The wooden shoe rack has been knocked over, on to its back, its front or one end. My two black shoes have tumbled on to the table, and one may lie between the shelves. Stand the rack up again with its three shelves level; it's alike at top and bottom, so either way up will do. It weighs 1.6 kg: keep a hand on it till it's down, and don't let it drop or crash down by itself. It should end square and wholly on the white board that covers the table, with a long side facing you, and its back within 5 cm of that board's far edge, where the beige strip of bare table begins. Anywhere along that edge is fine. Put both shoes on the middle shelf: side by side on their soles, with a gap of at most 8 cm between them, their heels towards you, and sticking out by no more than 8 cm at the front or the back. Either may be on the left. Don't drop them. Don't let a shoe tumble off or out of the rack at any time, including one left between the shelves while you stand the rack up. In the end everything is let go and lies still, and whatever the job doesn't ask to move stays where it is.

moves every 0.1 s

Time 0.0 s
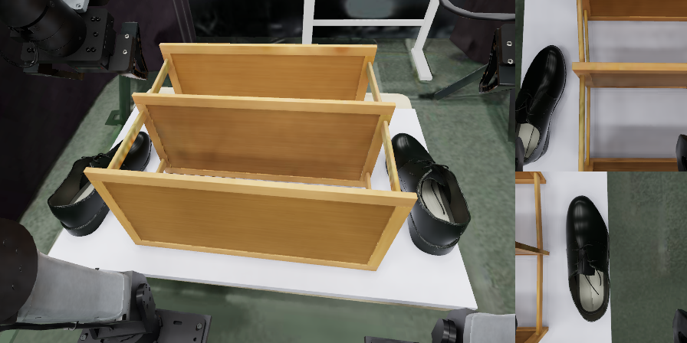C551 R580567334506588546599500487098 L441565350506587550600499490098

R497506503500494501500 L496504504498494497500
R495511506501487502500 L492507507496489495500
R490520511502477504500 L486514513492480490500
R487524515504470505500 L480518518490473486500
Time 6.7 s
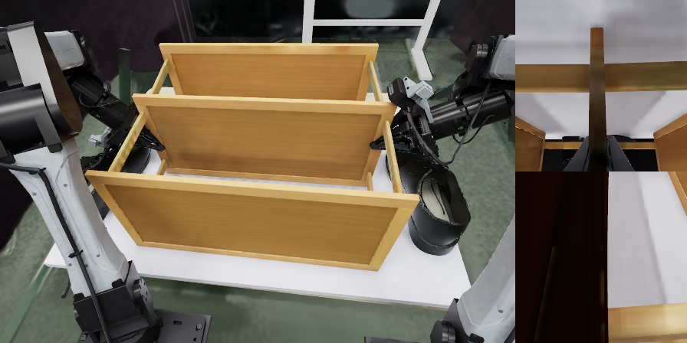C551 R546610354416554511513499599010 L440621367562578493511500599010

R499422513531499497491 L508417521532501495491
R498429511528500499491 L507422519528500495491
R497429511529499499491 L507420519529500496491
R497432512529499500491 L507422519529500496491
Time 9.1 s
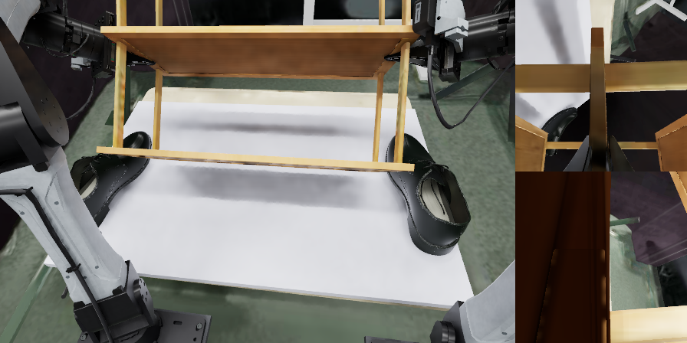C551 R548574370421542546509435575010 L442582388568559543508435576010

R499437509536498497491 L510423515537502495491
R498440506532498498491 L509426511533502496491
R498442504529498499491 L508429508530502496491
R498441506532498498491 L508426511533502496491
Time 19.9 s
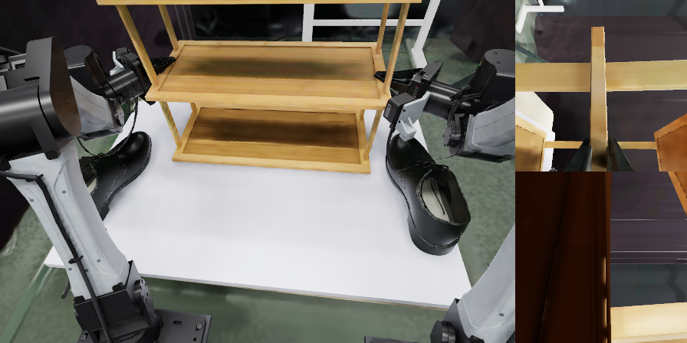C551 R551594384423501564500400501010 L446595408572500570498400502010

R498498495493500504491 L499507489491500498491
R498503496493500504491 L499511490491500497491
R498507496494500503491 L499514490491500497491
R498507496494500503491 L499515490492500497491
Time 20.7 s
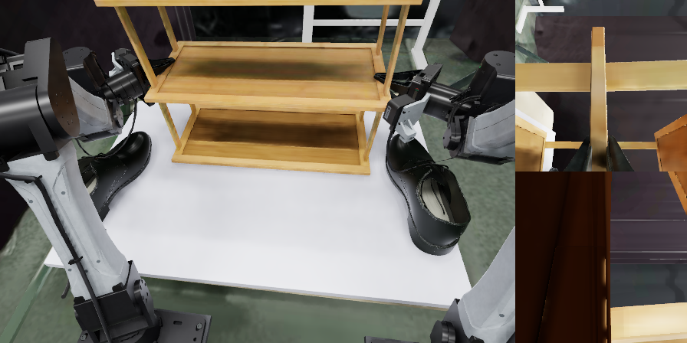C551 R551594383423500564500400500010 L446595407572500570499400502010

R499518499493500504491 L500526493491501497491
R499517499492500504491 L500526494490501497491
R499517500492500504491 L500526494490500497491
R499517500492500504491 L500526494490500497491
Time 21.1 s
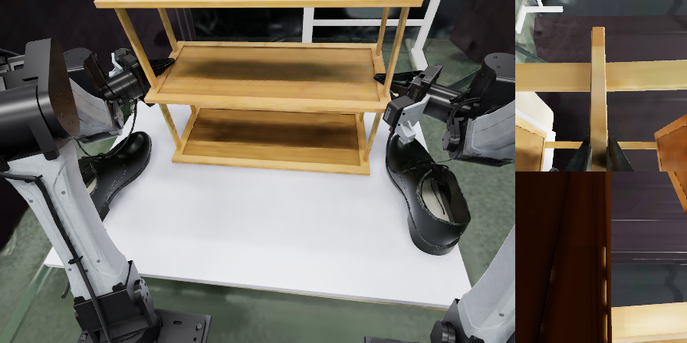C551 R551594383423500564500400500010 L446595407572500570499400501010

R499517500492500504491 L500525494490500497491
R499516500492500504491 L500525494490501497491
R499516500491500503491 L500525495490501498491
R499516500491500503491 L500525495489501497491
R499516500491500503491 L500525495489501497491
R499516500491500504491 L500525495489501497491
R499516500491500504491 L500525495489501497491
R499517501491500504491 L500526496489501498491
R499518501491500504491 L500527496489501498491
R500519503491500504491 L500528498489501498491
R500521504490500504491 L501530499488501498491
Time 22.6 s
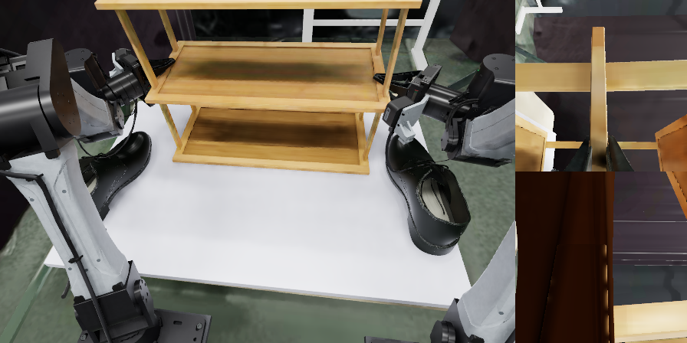C551 R551595383423499564500400498010 L446596407572499570499400500010

R500524506489501504491 L501533500487500497491
R500524506488501504491 L501533500487500497491
R501524506488501504491 L501533500487500497491
R501524506488501504491 L501533500487500497491
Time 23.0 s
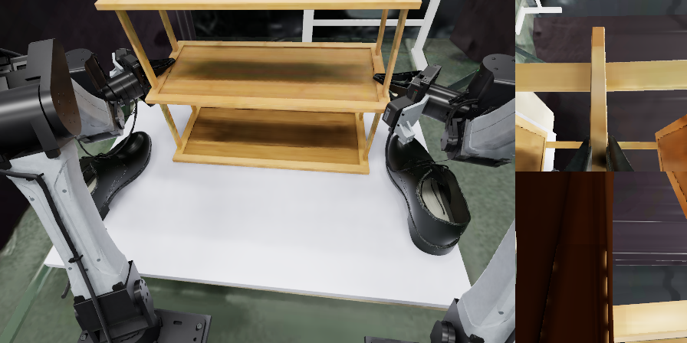C551 R551595383423499563500400498010 L446596407572499570499400500010

R500524506488501504491 L501533500487500497491
R500524505488501504491 L501533500487500497491
R500524505488501504491 L501533500486500497491
R501524505488501504491 L501533500486500497491
R501524505488501504491 L501533500486500497491
R500523505488501504491 L501533500486500497491
R500522505489501504514 L501531500487500498514
R500521505490501503505 L501529500488500498505
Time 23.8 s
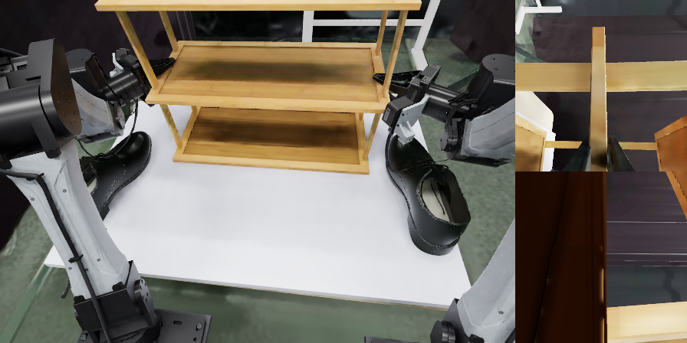C551 R550595383422499562500400498015 L446595408572499569498400500015

R501519504491501503524 L501526500490500498524
R507517505492503502516 L497528498491499500516
R509516503492503502536 L495525497493499501536
R511517502491504503526 L493523496494499501526
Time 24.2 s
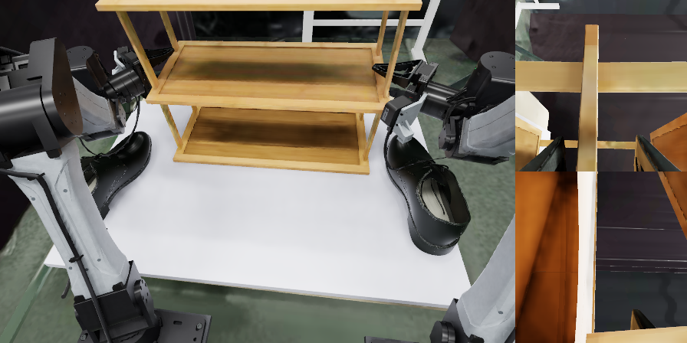C551 R549593383420498560499400495052 L447594408573498569496400501052

R516516498492504503524 L487521494495499501524
R521515494492504503511 L482519492496498502511
R527514489492504503506 L475518490496498502506
R533514485492505502500 L467518489495497502500
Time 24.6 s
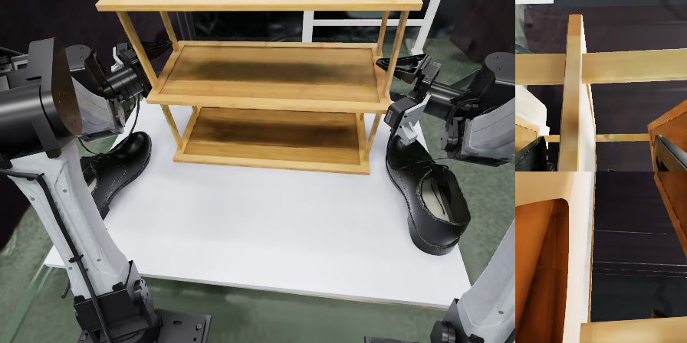C551 R550593381419497558499400494070 L447592406576495565497400497069

R537511482493505502500 L461518487495496501500
R541507482494507502500 L455518487494494501500
R539505490490511505500 L457520484495492505500
R536505496485514509500 L461521480496490509500
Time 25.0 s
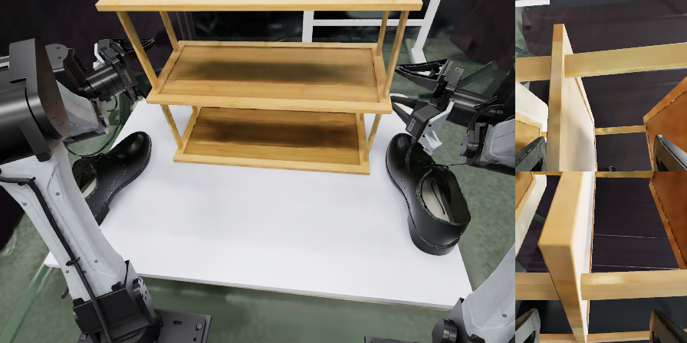C551 R556591374418498557499400494070 L440588402576495565501400492069

R535504500477519514500 L461522471499488517500
R538506500469524518500 L458524463501487522500
R543508500463530522500 L454530457502485527500
R546511500459533524500 L453538453501485529500
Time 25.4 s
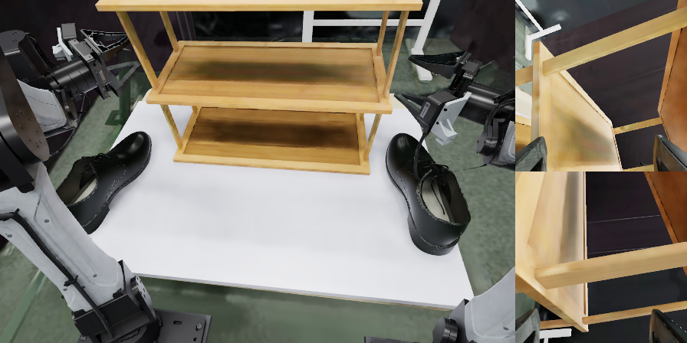C551 R559585372424500565509401510070 L431579392569501572526406477069

R545520497455536527500 L455548450499486529529
R545529493453537528500 L457553447498487530529
R542538486452539529528 L460560444496489529516
R541543481452539528528 L462562441496490529500
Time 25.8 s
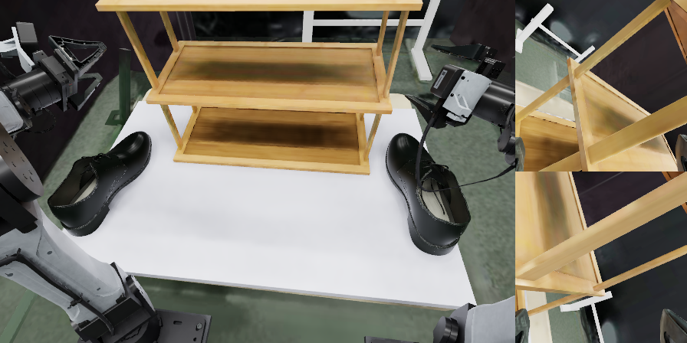C551 R564583368441509580534413535090 L419578380557511581558424470097

R538549474453540528515 L465565438495492529500
R537553469453541528500 L468566435495493529500
R535557462454542528500 L471567433494494528500
R534558458454543528500 L474566431494496528500
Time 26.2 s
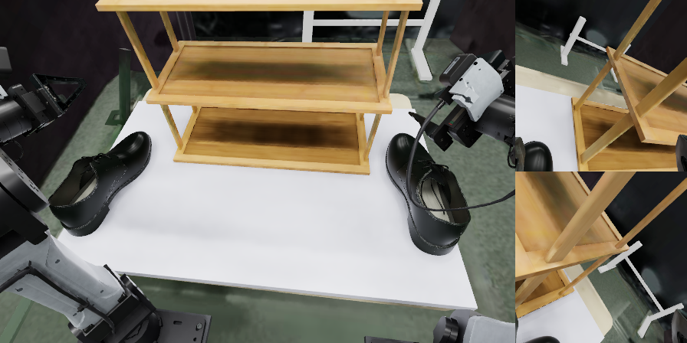C551 R567586359460524588563437546097 L407585367545521587581449471097

R532560452455543528500 L479566429493497527500
R530562449455544527500 L484565427492499526500
R527566444455544527500 L489566425492502525500
R526568441455544526500 L493567424491504523500
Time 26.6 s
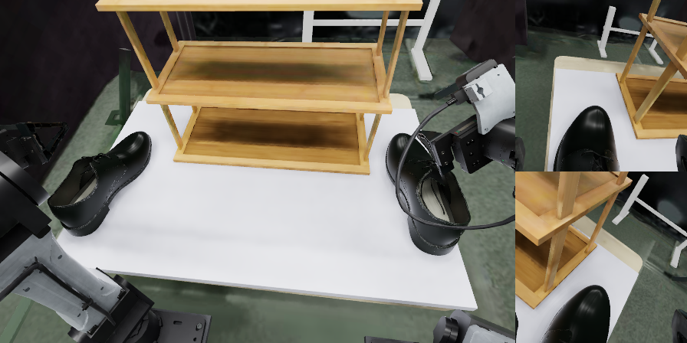C551 R570591349478541589585463538097 L397592354532530590593475475097

R524569438457542524500 L499570426490506520500
R521569437458540522500 L504572427490508517500
R519564441462536518500 L512566435491509511500
R517558445465531515500 L521559444491510505500
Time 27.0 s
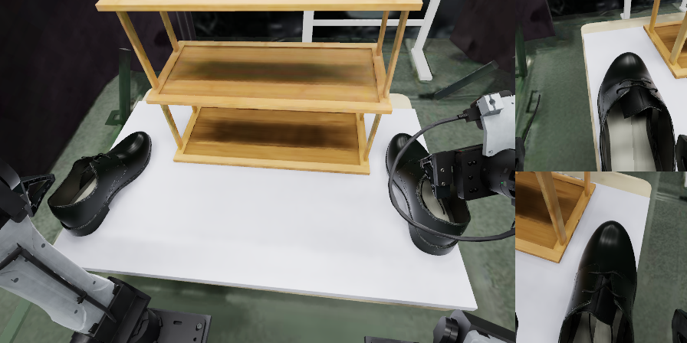C551 R573602334493563577599493514097 L387607337521542588597506475097

R515547457472523509500 L529544459492509497500
R514538467478517505500 L533530472493508491500
R514531474483513502500 L534521479494505487500
R513527478486510501500 L533519481494503484500
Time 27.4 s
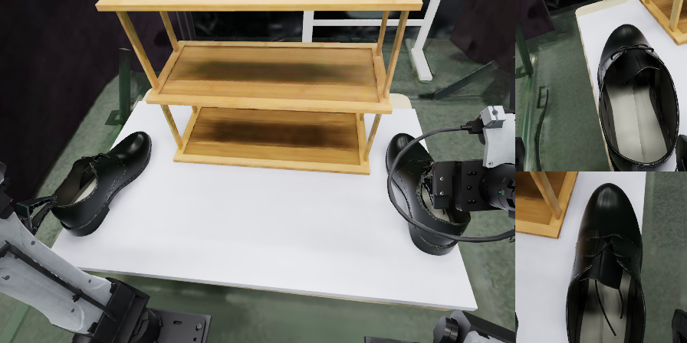C551 R573607330496571571600500505097 L387611333520546587594516470097

R512525480487509500500 L532518481494502482500
R512524480487508499500 L532518481494501481500
R511521483489507499500 L530514484495501481500
R509514488492505499500 L527508489496502484500
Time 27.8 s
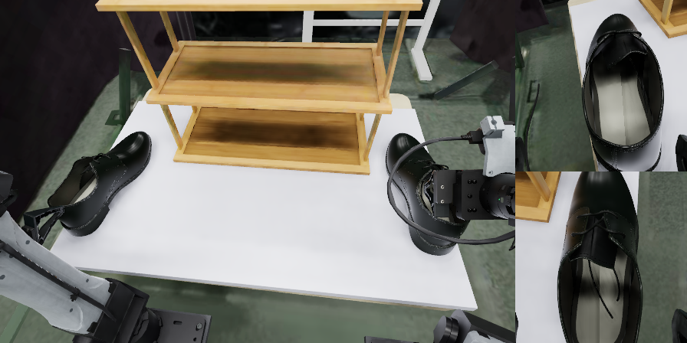C551 R575611326500576565600501500097 L390616330523547585595510469097

R505509493495503500500 L523500493498502487500
R502504497 L519497495498502489500
L517496496498501489500
L514496497498500490500
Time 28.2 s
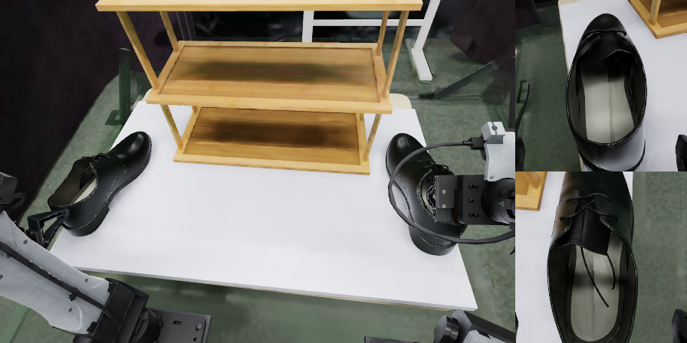C551 R576613324501579562600501497097 L393617329526547584594506467097

L511497498499500491500
L507498499499499493500
L505498500499499495500
L502498500
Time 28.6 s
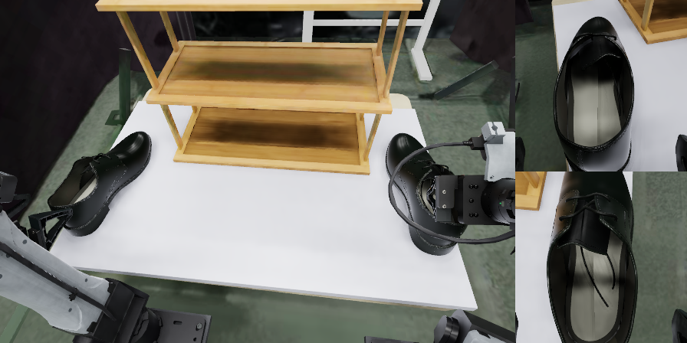C551 R576613324501579562600501497097 L395616328529546584594501467097

hold
hold
hold
hold
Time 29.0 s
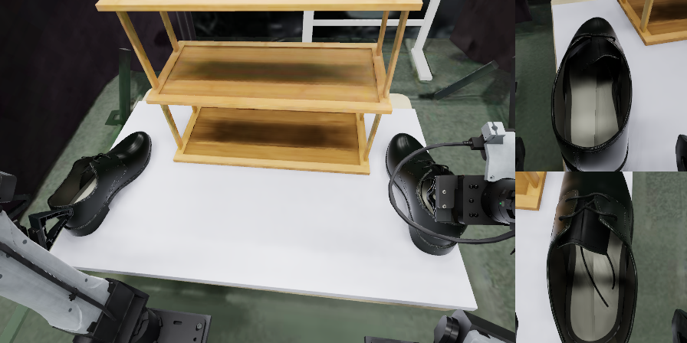C551 R576613324501579562600501497097 L396616328529546584595499468097

hold
R499504500502499500500 L500504506503500500500
R499509499504499500500 L501508512506500500500
R499517498506499499500 L502513520510501499500
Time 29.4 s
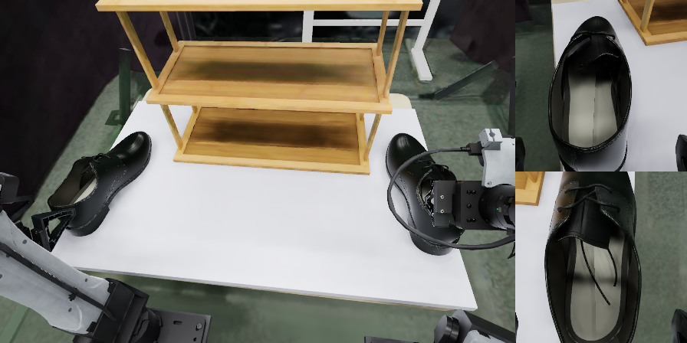C551 R576616323500579562600502497097 L396618329530545584595497468097

R499518500509499499500 L502516527513501498500
R500517504511499498500 L500515529513500498500
R501514508512499498500 L498512529513499500500
R502509514513499497500 L496507527511498502500
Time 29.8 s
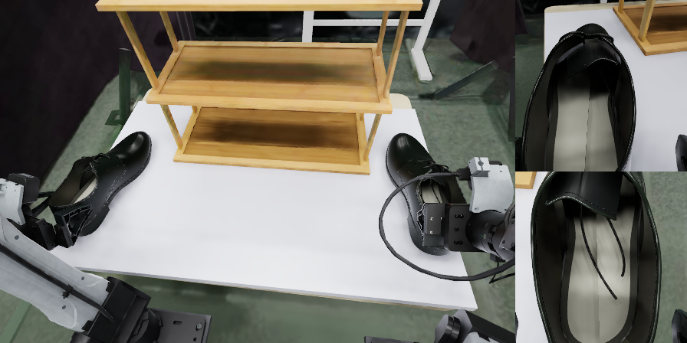C551 R575626321500575566600503497097 L400624336533537587594495467097

R503505518514499497500 L496504526509498503500
R503501521514499497500 L496502524507499503500
R503498523513499498500 L497500524506499503500
R503496521511500498500 L497497521505500503500
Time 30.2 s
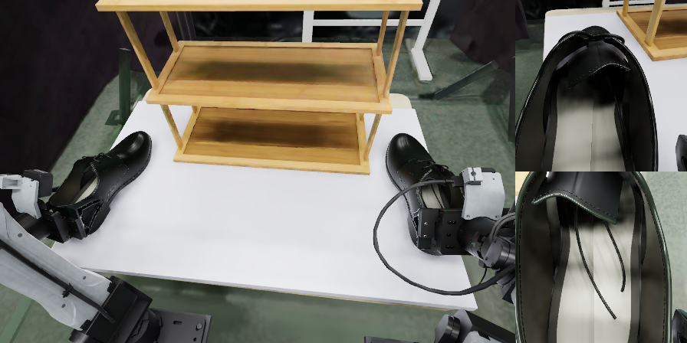C551 R575630325501569572600501498097 L401627342532534588594495467098

R502495519510500499500 L497495518505499503500
R501492515509500499460 L495493513505500504460
R501491511507500499460 L495493509505500504460
R500490509506500499460 L496492507505501504460
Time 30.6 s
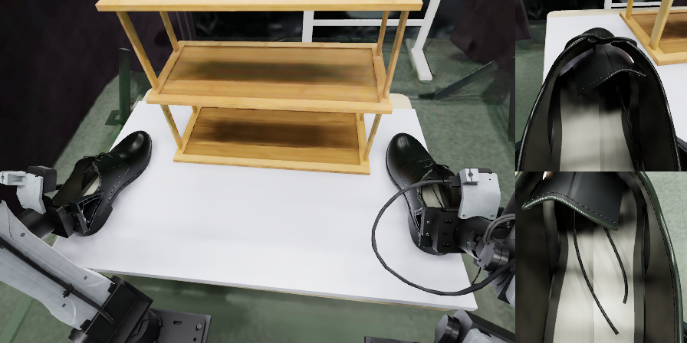C551 R575632326501567574600501498081 L401628344532534589595494469085

R501490509505500499460 L497493506504501504460
R501490509505500499460 L497493506504501504460
R501486509505500499490 L497485506504501505490
R501481508505500499490 L497478505504501504490
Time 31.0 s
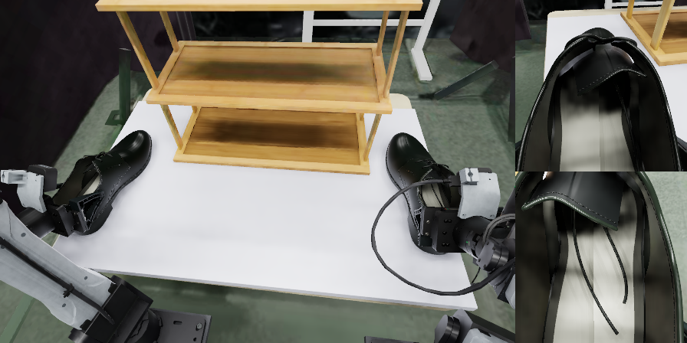C551 R575632327501567574600501498081 L401628345531534589595495469085

R501478508505500499490 L497472503504501504490
R501476508505500498490 L497468503505501503490
R502475509505499498490 L497467504507502502490
R503474510505499498490 L496468505507502502490
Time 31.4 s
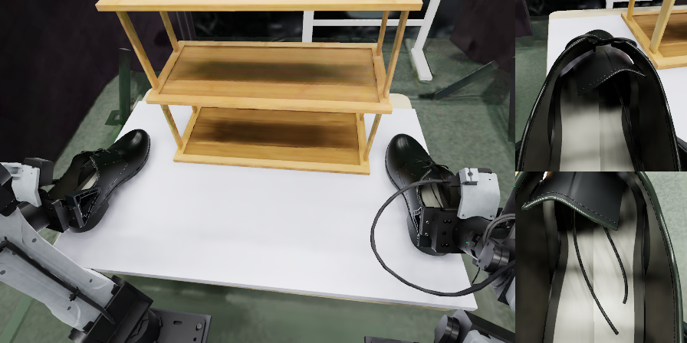C551 R575631326501568573600502497081 L401623345530537588595495469085

R504475510506499498490 L496473505507502502490
R504476511507499497490 L497474505508502502490
R504476511507499497490 L497474505508502503490
R504477511507499497490 L497472505508502503490
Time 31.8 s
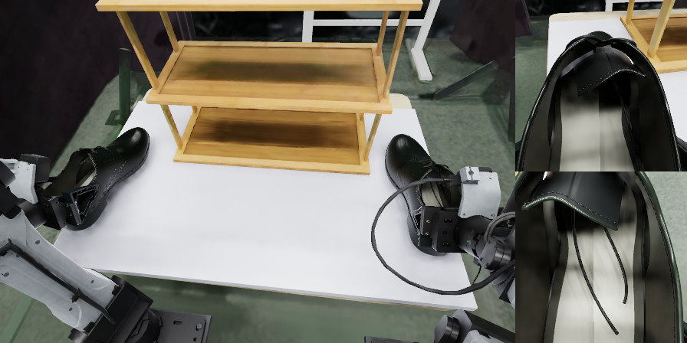C551 R575631326500569573600503497081 L401621345531537588595494470085

R504477511507499497490 L496470505508502504490
R504477511507499497490 L495470505508502504490
R504480511507499497490 L496474505508502503490
R503484509506499498490 L496478505508502503490
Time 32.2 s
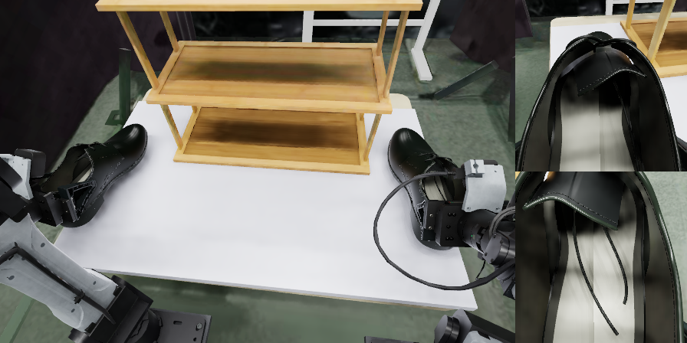C551 R575627327501567574600502497081 L401618345530537588595494470085

R501491506504499499490 L496480505508502503490
R500495504503499499490 L496480505508502504490
R501496504 L496480505508502504490
R501496503 L495480506508502504490
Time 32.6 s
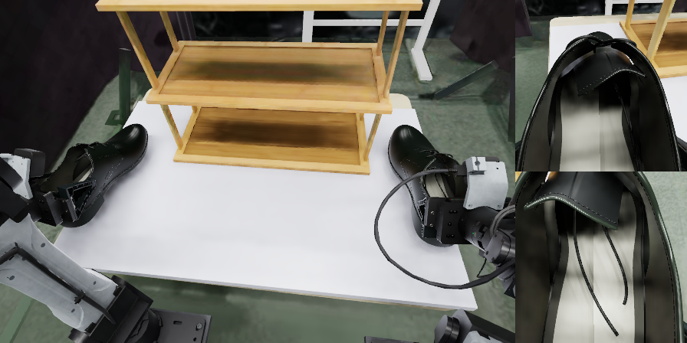C551 R575626328501566576600501498081 L401618345531537588595493470085

R500497503 L496482505508502504490
R500499501 L498485504507502502490
L501489503507502501490
L502492502505502500490
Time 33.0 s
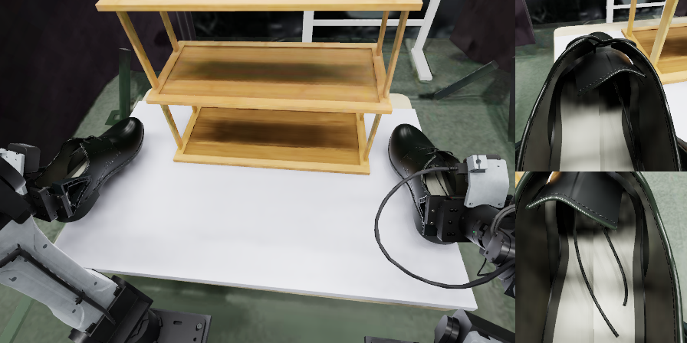C551 R576625329501564577600500498081 L400615346530534589595498468085

L502495502504501500490
L501497501
hold
hold
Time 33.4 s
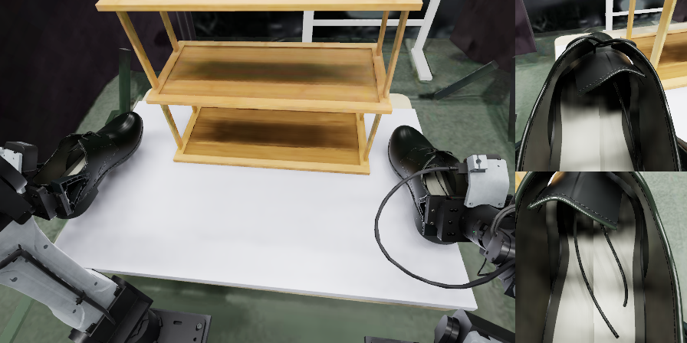C551 R576625329501564577600500498081 L400613346531532590595500468085

L501502499
L501503499
L501503499
L501503499
L501503499
L501503499
L501503499
L501502500
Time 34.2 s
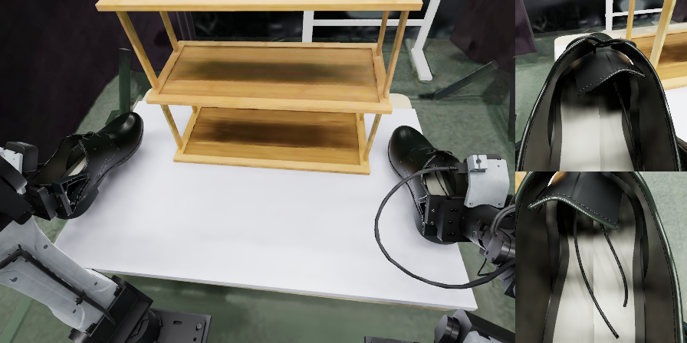C551 R576625329501564577600500498081 L400613346531531590595499468085

hold
hold
hold
hold
